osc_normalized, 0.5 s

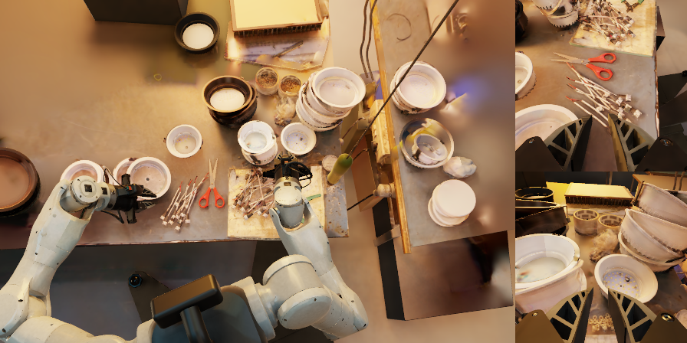R 393 -373 116, 77 -33 -55, -35 -93 6, 15. L 417 65 128, -11 -60 -79, -98 18 0, 17. Camera 5 -115 1377, 28 -12 -95, -39 -92 0

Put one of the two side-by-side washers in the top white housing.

[-0.270, 0.179, -0.248, 0.191, 0.236, -0.039, 0.64, 0.000, 0.000, 0.000, 0.000, 0.000, 0.000, 0.55]
